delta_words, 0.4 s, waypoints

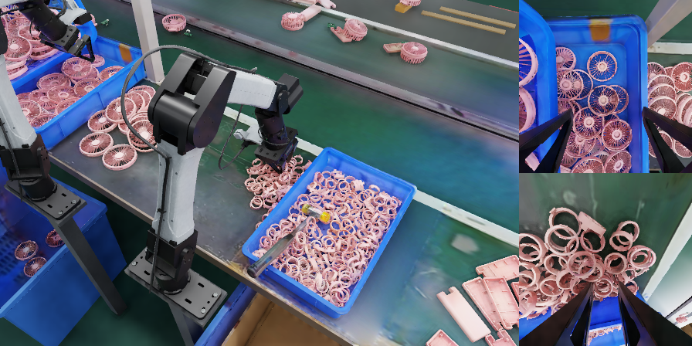R 60 732 673, 21 98 6, 52 -16 84, 36. L -519 624 1009, 22 91 34, 86 -2 -51, 97. Camera 775, 0 75 66, 100 0 0

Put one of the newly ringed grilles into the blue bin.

R right 0 tipaway 0 close 20 L right 0 tipaway 0 open 1
